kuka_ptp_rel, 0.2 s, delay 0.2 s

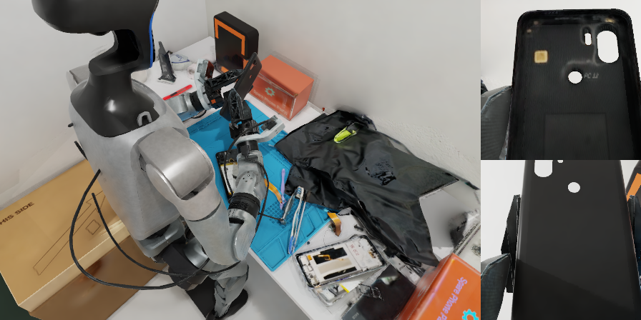R joints -10 -21 28 -6 91 15 39, 255 17 179, 46 76 46, 51 19 -84, 81. L joints -3 28 -29 -28 -82 -11 -9, 288 34 202, 79 -49 37, -51 -19 84, 76. Camera -104 -393 661, 40 45 -80, 75 -66 0

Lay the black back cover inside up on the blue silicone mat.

R: PTP_REL {A1 0.02, A2 -1.65, A3 -1.08, A4 0.09, A5 1.27, A6 0.99, A7 0.95}
R: GRIP(82.2)
L: GRIP(68.1)
